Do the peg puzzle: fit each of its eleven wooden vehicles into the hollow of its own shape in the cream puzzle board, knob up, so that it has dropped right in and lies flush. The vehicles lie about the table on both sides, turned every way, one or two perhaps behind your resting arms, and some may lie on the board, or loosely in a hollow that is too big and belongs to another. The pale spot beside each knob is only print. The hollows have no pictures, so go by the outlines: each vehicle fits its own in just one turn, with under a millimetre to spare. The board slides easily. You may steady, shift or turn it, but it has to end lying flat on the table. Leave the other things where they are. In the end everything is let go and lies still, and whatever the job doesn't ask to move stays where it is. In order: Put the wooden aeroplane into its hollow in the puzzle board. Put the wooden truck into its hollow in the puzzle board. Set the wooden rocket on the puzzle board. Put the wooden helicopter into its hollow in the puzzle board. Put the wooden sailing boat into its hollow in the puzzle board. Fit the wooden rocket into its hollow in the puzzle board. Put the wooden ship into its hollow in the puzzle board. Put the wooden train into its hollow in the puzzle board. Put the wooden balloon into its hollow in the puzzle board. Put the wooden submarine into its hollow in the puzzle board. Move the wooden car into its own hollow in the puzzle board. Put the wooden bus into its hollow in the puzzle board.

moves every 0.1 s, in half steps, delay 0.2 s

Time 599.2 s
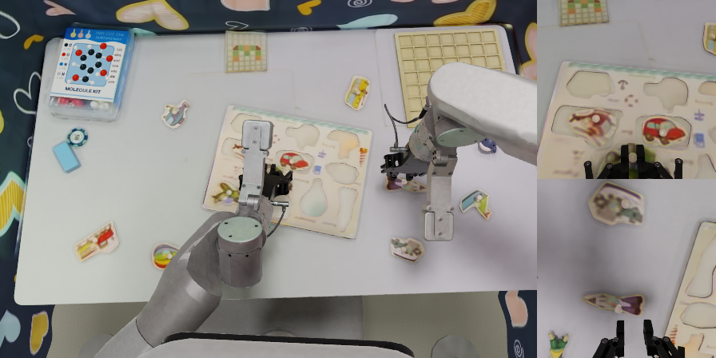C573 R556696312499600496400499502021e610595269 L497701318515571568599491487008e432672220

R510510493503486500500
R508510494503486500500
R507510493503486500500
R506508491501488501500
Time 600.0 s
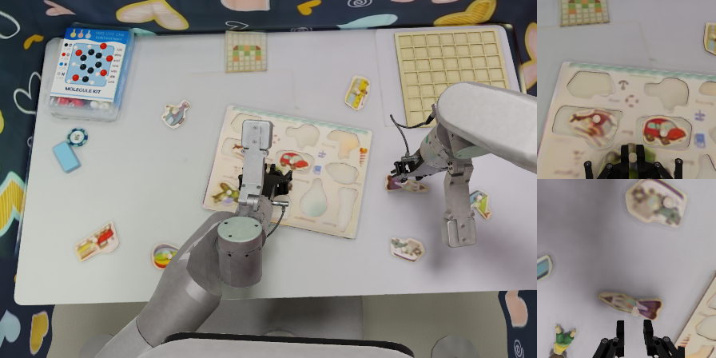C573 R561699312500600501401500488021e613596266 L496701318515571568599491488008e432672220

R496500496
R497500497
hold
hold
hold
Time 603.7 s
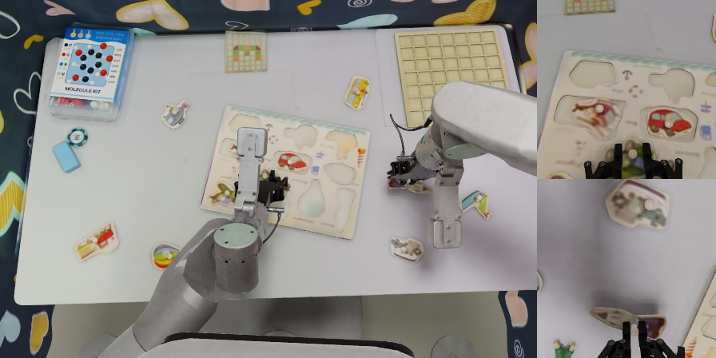C573 R560701311500600498400500503009e611597267 L495703315516573567599491486022e429672218

R470474496500538500492 L466466531504536507500
R467476493500536500492 L458472537503536508500e394454578
R465480490499536501492 L455476540504538507500e384434585
R463486489499536501492 L456486544506538508500
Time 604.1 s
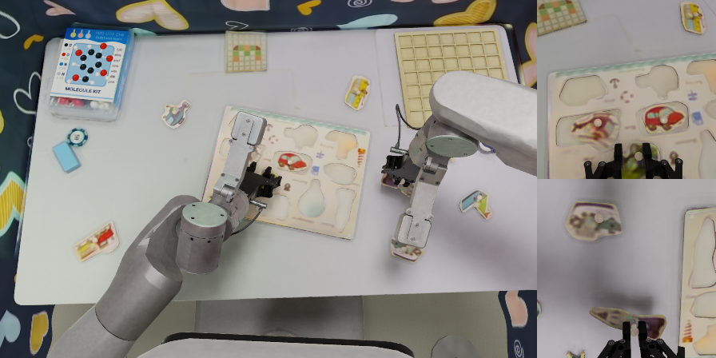C573 R555697309500600496405502532009e611596268 L492699317531575559592492461022e417668227

R463490489500538500492e486486514 L461496540504538510500
R463494486499538501492e484484516 L475502531504538510500
R465496487500536500492 L485504527504536510500e445422564
R465500487499536501492 L493500516503522506500e469448543
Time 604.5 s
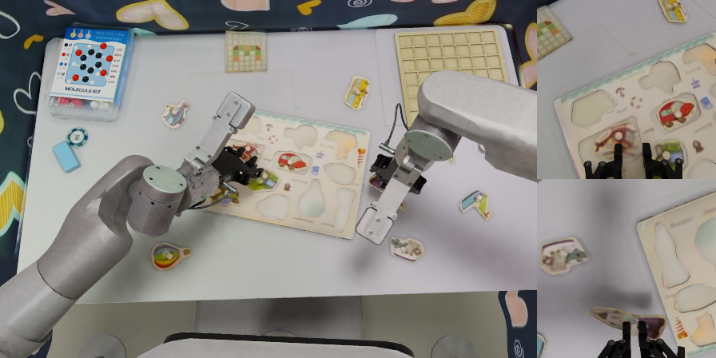C573 R548694307498600495418502558009e609596269 L486698323543576549577496437022e399655241

R462502485499536501492 L492496511504506504500
R462504487500536503492 L500496503
R460508486499536504492 L504496499
R463512486497538503492e487510513 L506496500
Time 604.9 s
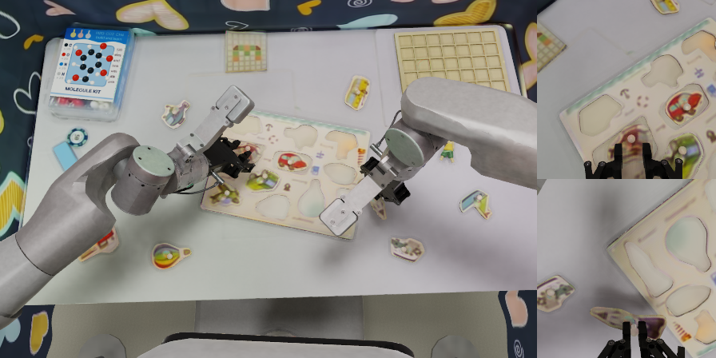C573 R542695304497600494438502578009e607596272 L484698326546577544569500428022e393646248

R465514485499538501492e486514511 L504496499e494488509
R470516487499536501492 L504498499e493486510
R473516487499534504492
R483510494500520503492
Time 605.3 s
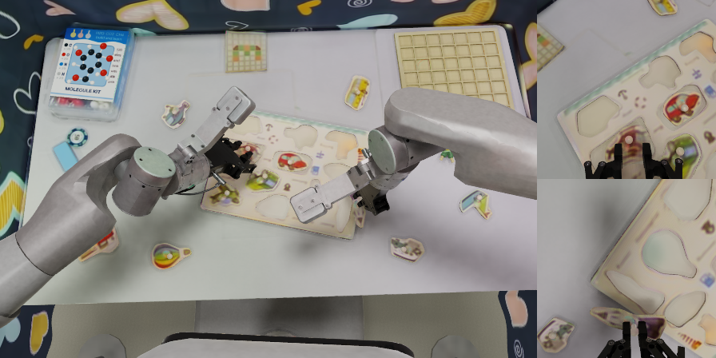C573 R536697301494600495463503593009e605599273 L484698326547577544569500428022e392646248

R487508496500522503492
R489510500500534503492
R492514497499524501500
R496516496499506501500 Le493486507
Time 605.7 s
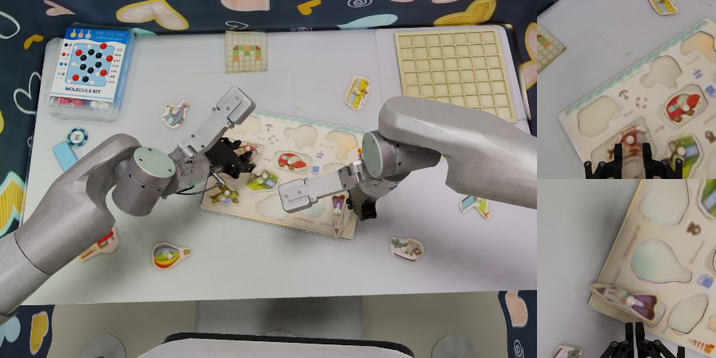C573 R533699300492600496482503598002e605604273 L484698326547576545569500428022e392645249

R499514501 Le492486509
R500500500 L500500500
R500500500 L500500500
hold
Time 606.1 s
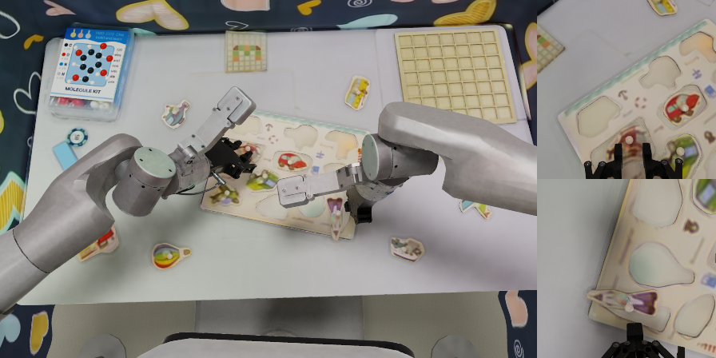C573 R532702299491599495488504599000e605607272 L485698326547576545569500428022e391643250

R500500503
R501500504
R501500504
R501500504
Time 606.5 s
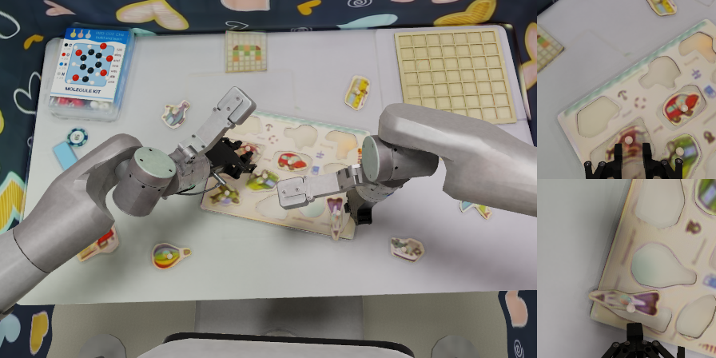C573 R532702298490599495488504599000e606608272 L485698326547576544569500427022e391643250

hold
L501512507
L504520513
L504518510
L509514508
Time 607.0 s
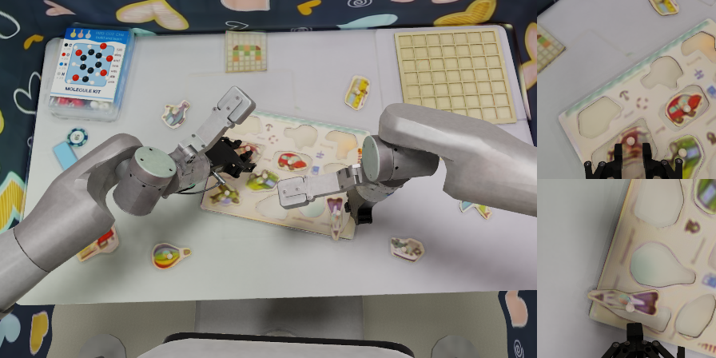C573 R532702299490599496488503599000e606608272 L485699327546576545569500428022e391643250

L509512508
L510512507
L509510506
L510510504
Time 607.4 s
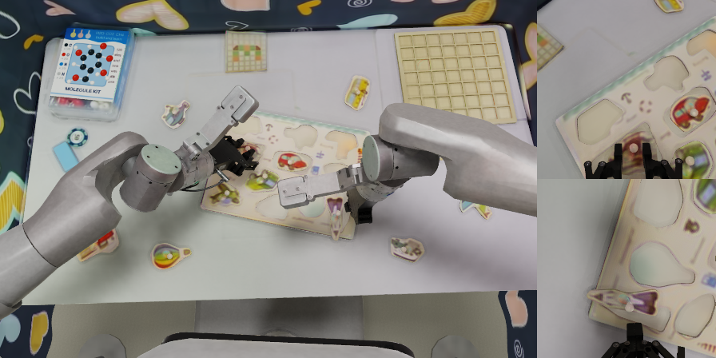C573 R532702299490599496488503599000e606608272 L486702329546577545569500428022e393644252

L509510506
L507508504500500500495
L504504501500500500495
L503502500500502500495
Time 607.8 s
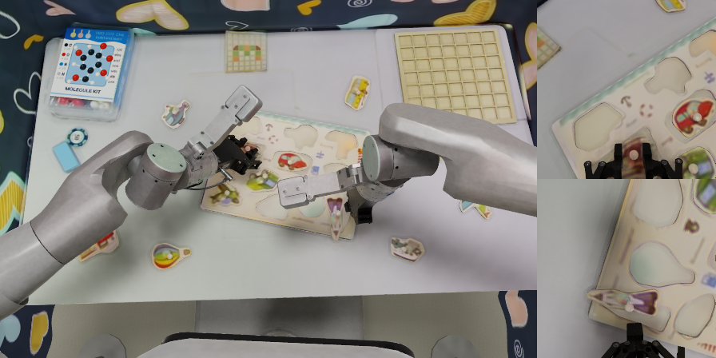C573 R532702299490599496488503599000e606608272 L487704330546577545569500428022e395645252

L501500501500500500495
L501500501500500500495
L503500500500500500495
L501500499500500500495
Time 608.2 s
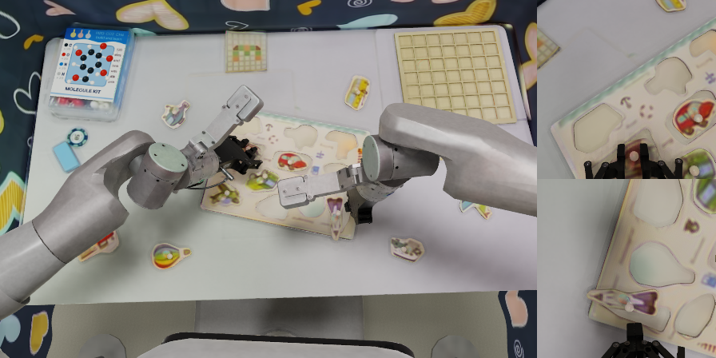C573 R532702299490599496488503599000e606608272 L487705330546577545569500428015e395646253

L500500500500500500495
L500500500500500500495
L500500500500500500495
L500500500500500500495
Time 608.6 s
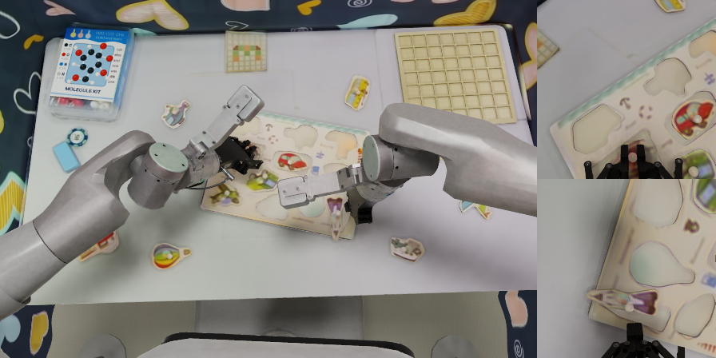C573 R532702299490599496488503599000e606607272 L487705330547576545569500428009e395646253

R493490518500484503522 L500482500500500500493
R487480535499470507522 L500464500
R502470555500468506518 L503458497503494500493
R516466564500472503500 L504464493506486500493
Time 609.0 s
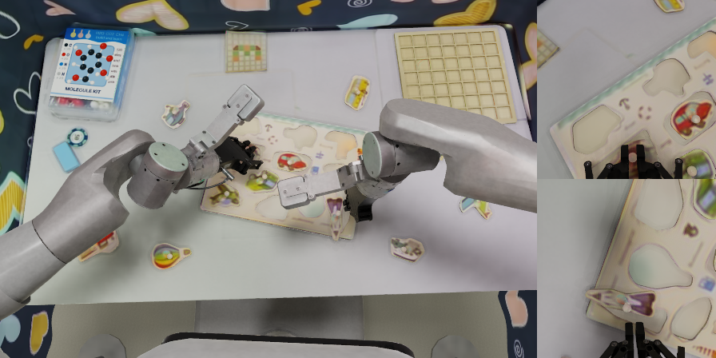C573 R531701301489599494481504598011e605606273 L487703329546577544569500427009e395646253

R523468562500478503500 L510472484503486497493
R538474552500478503500 L520474466501486499493
R555482544500476503500 L525470455503484500493
R561486538500478503500 L535472445503486497493e518524484
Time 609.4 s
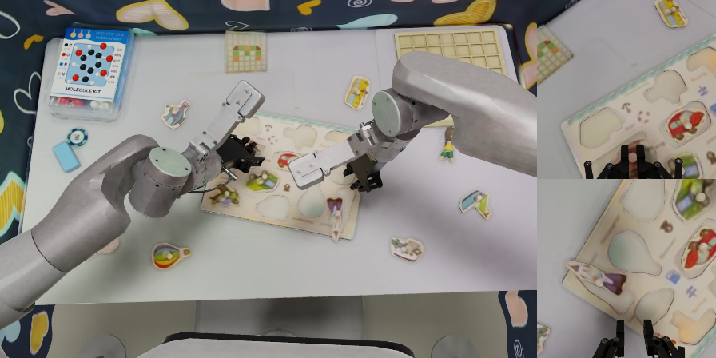C573 R534695312486599491461503592021e603600275 L487696328541576551576503435009e396648250

R567490529499478504500 L532486445503486497493e517520486
R574494520499476504500 L531498441504486501493
R575498515497480503500e513478487 L535504436501488499493
R574500508497480503500e510478490 L535512439500488497493
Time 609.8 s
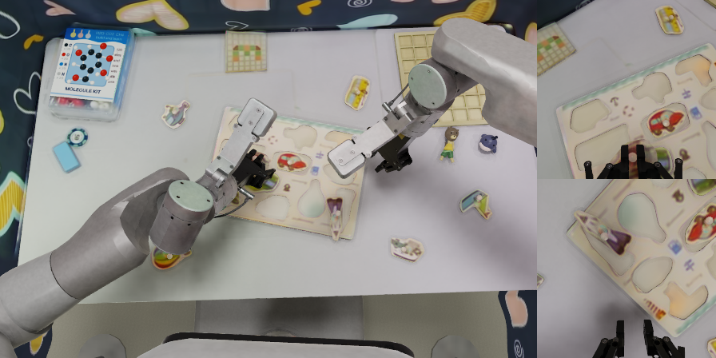C573 R546692318485598488444502583021e606597273 L492692320534574558583506445009e401654246

R575500507499476501500 L528520446501484499493
R574502503497478503500 L530522448501486499493
R574506494496478501500 L524522459500486500493
R576508488496478501500 L514522472501484501493
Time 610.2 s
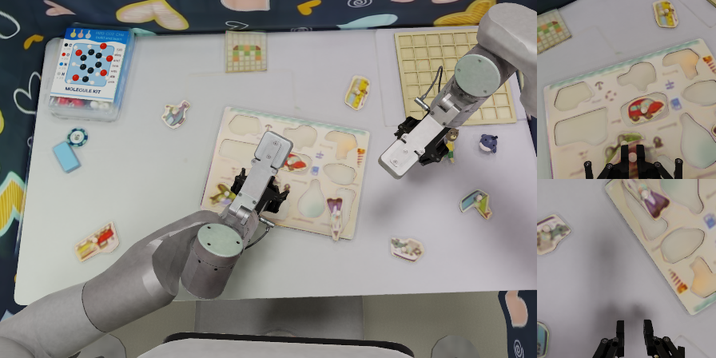C573 R560692320484597483430501572021e609595270 L497694310527573563589507455009e408662240

R572510484494478503500e508488489 L511522477501486501493
R571512480494478503500e507486490 L510524484500494500493e527520459
R571510477497476503500 L506524491e517514460
R566512476497478503500 L499528493
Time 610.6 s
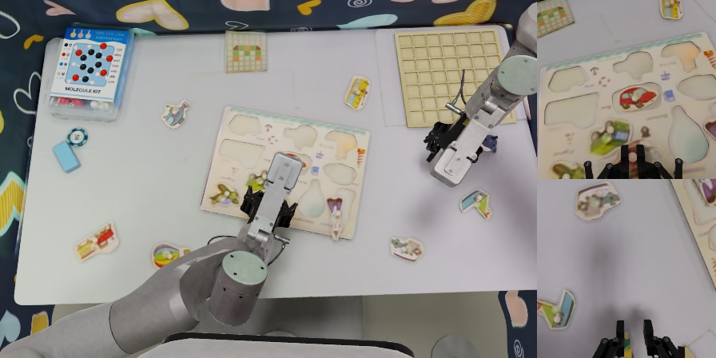C573 R574694317485596477419501558021e611594267 L499697305520571567593509463009e414666235

R558514473496480501500 L500516497
R544514473496482501500 L500506500
R532512476496484501500 Le511508477
R528510480496488501500e501494499 Le514508472
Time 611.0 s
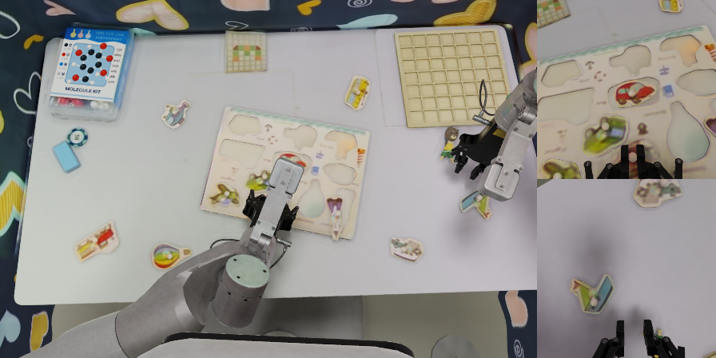C573 R586696313487596473410500544021e613594265 L499701304520572567593508464009e416667230

R523508483497490500500e500492500 L500504494
R520504489499488499500
R510502490499488501500
R511504489496488501500 Le513506479
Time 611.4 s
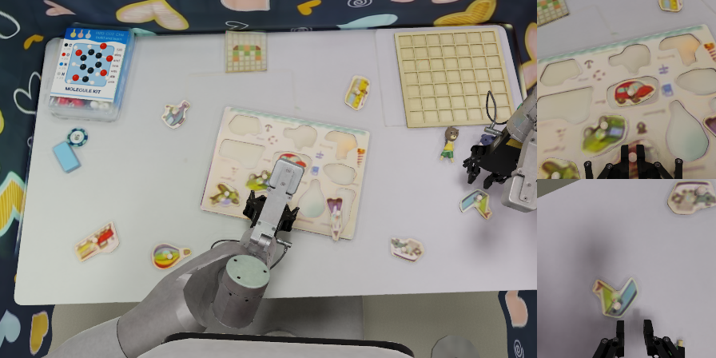C573 R591698309489595470406501535021e614594264 L499701304520572567593508464009e417668227

R510504490496488501500 Le515508476
R508504491499488501500
R504504493499488501500
R501502496499494501500
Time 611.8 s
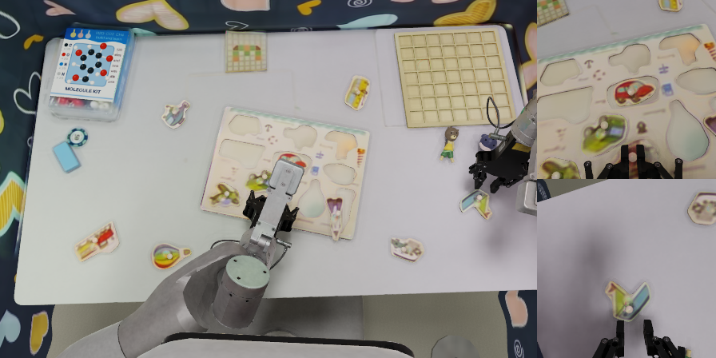C573 R594698307492594468404501527021e614595264 L499701304520572567593508464009e418669225

hold
hold
hold
hold
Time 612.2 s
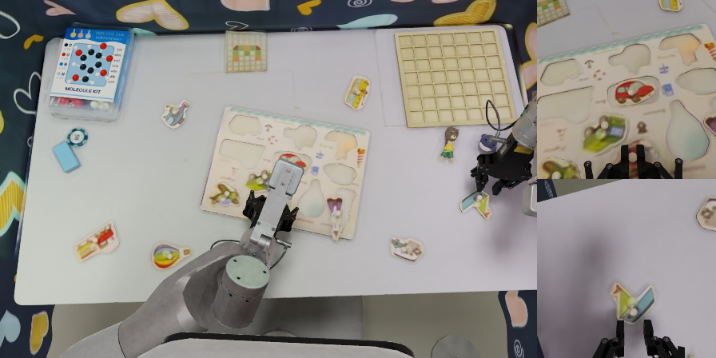C573 R595699306492594467403500523021e614595264 L499701304520572567593508464009e418669225

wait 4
R499516493 L500506500497500500508
R497528489 L501510499
R499524487 L500510497
R500522489 L499508499e510504490
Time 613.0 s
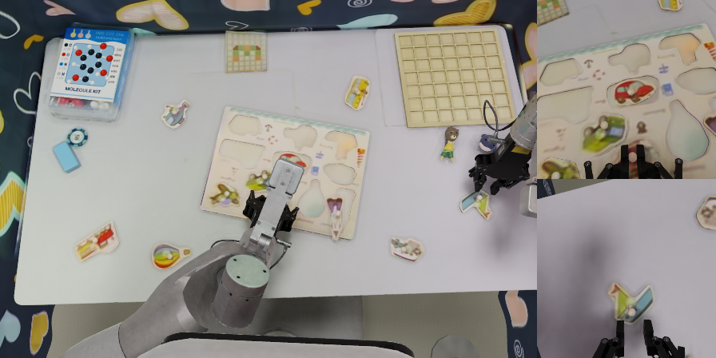C573 R594700306492594467403500523022e614596264 L499702304520572566593508464009e419669224

R500522492 L500510497e508504489
R500518492 L499510499
R500514494 L501506499
R500514494 L501504499
